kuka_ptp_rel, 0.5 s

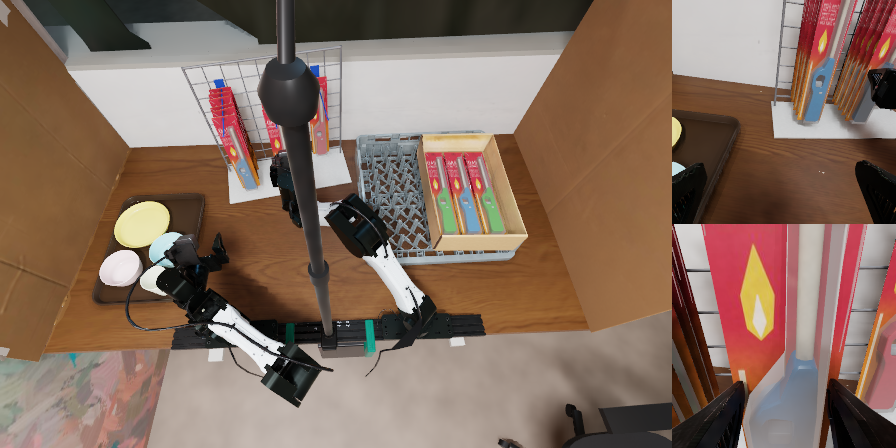R joints 46 139 92 49 35 0, 526 131 178, 99 17 2, 17 -99 -1, 49. L joints 53 20 8 -1 50 2, 223 337 200, 99 6 -13, 7 -99 12, 91. Camera -186 -19 976, 49 -1 -87, -4 -100 -1

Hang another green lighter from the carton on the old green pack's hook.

R: PTP_REL {A1 3.26, A2 -9.29, A3 -13.45, A4 6.48, A5 3.41, A6 0.53}
R: GRIP(50.3)
